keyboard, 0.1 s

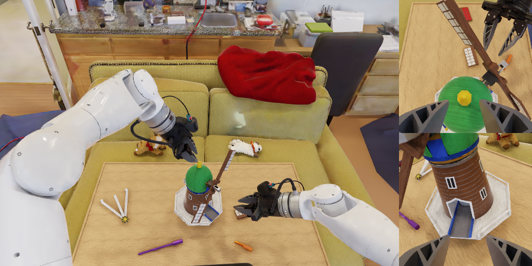R 155 803 504, -76 55 36, 54 22 81, 38. L -7 629 577, 53 85 1, 1 0 -100, 29. Camera 979, 1 68 74, 100 -2 0

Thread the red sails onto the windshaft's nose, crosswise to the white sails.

R> d5 f4 w2 q2 l3 z3
